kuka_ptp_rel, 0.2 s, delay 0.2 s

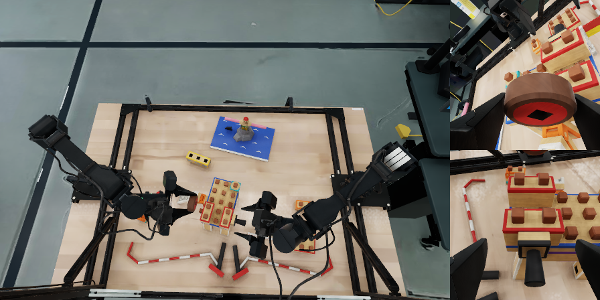R joints 35 95 65 -12 41 29, -154 -34 195, 22 84 -50, 97 -24 2, 69. L joints -36 66 40 -4 -41 21, -108 125 220, 12 -91 -39, -77 16 -62, 52. Camera -307 13 1034, 42 1 -91, 2 -100 0

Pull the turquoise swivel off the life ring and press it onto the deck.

R: GRIP(69.5)
L: PTP_REL {A1 -2.22, A2 -0.25, A3 -3.65, A4 3.97, A5 -3.13, A6 3.49}
L: GRIP(10.9)
